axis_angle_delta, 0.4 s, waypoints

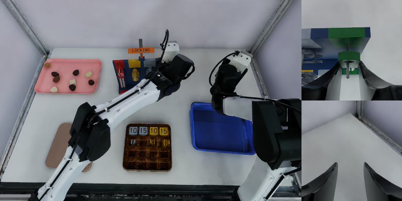R 518 -370 139, 80 -59 -11, -60 -80 0, 37. L 513 -80 139, 89 5 -46, 6 -100 0, 26. Camera 27 -23 737, 49 1 -87, 1 -100 0

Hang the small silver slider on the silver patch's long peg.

right position: 0.0 0.0 0.0; rotation: 0.19 -0.86 -0.47 0.3; gripper: 3.7
left position: -0.1 0.0 -0.1; rotation: 0.76 0.53 0.39 0.3; gripper: 4.0
